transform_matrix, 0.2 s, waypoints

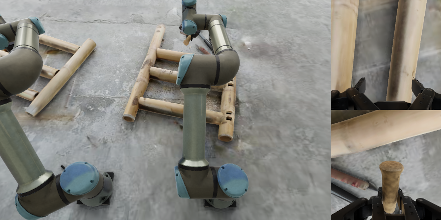R 920 -184 110, 27 -14 -95, 45 89 0, 29. L 634 746 116, 0 0 -100, 97 -24 0, 87. Camera -155 -17 952, 52 -1 -85, 1 -100 2
right matrix: -0.850 0.449 0.275 0.920 0.426 0.894 -0.141 -0.184 -0.309 -0.003 -0.951 0.110; gripper: 0.029
left matrix: 0.244 0.970 0.004 0.634 0.970 -0.244 0.000 0.746 0.001 0.003 -1.000 0.116; gripper: 0.087

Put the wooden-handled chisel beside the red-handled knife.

right matrix: -0.850 0.449 0.274 0.921 0.426 0.894 -0.143 -0.184 -0.309 -0.005 -0.951 0.105; gripper: 0.000
left matrix: 0.244 0.970 0.004 0.634 0.970 -0.244 0.001 0.746 0.002 0.004 -1.000 0.116; gripper: 0.088
